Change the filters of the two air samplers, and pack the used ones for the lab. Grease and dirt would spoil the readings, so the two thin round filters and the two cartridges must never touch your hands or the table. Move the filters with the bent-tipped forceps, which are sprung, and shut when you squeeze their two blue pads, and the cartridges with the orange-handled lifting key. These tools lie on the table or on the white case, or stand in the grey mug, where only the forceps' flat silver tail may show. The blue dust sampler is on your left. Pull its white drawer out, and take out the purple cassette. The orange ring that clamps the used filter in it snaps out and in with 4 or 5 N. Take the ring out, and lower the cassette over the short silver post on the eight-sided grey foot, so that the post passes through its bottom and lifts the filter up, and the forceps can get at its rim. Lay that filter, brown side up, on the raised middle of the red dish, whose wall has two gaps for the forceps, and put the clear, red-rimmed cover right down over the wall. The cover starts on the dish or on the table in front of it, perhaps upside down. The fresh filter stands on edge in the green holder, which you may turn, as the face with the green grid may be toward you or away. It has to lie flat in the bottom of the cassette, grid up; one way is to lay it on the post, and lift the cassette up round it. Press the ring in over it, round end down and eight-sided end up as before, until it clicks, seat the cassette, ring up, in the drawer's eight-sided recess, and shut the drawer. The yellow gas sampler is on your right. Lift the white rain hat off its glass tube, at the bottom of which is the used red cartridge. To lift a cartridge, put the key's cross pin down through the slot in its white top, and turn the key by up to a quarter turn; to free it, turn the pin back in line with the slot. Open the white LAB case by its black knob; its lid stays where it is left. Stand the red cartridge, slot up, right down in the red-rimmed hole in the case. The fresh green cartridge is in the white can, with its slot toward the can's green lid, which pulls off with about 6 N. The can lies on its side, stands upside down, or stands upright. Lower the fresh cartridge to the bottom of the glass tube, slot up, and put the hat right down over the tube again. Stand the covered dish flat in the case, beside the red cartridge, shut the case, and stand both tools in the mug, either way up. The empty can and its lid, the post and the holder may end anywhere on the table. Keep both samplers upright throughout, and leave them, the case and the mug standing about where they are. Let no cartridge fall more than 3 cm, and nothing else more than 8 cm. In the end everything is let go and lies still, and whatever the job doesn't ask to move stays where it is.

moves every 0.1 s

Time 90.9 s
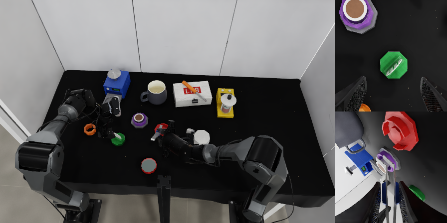C555 R490722380455555570482571432021 L446720383528596508521502402069

R468505505499497499500
R466510504499497498500
R465512504499497498500
R468511504499497499500
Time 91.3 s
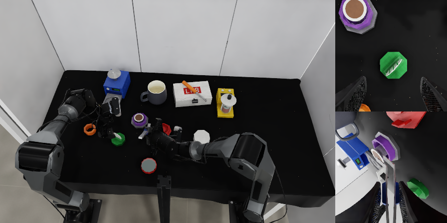C555 R478722383452555569484571432021 L446720383528596507521501402069

R471511504499497499500
R475510503499497498500
R478509503499497498500
R482508502499498498500
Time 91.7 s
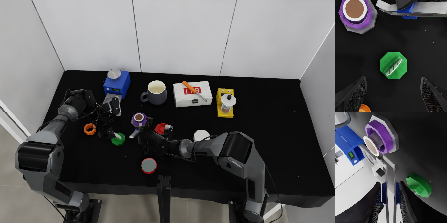C555 R468724384450555567486571431021 L446720383528596507521501402069

R485508501
R488508501500498499500
R493507503
R497506505
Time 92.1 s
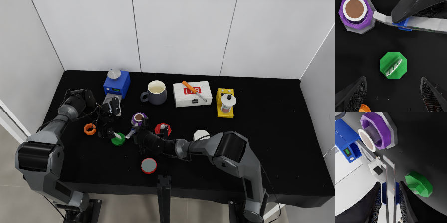C555 R464725385449555566488571431021 L446720383528596507521501402069

R500505508
R502504510
R503504509
R502504506
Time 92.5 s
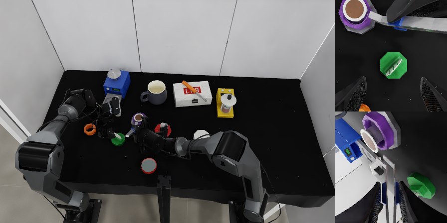C555 R464725387449555566488571431021 L446720383528596507521501402069

R501505504
R501505503
R501505503
R501505503
R501504502
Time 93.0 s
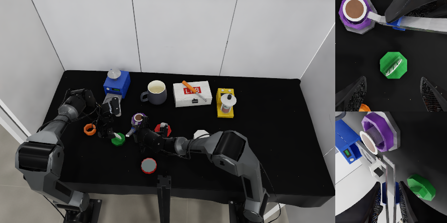C555 R464726387449556566489571431021 L446720383528596507521501402069

R501502501
hold
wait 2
R501501503500501499500
R501501505
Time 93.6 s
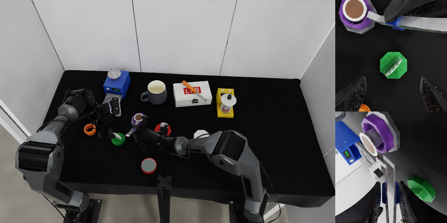C555 R465726388449556566488571431021 L446720383528596507521501402069

R501501507
R502501508
R502500509
R502500509
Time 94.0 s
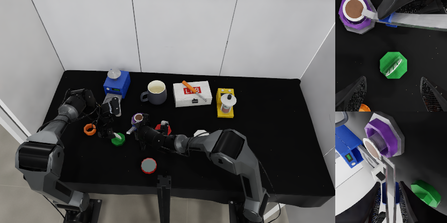C555 R465726390450556566488571430021 L446720383528596507521501402069

R501500506
R500500502
hold
hold
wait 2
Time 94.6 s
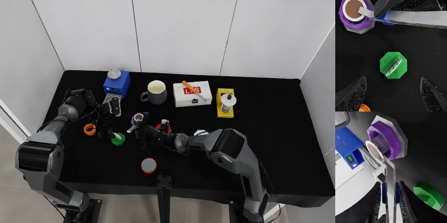C555 R466726392450556566488571430021 L446720383528596507521501402069

R499500500500499500492
R500500500500499500492
R500500500500500500495
hold
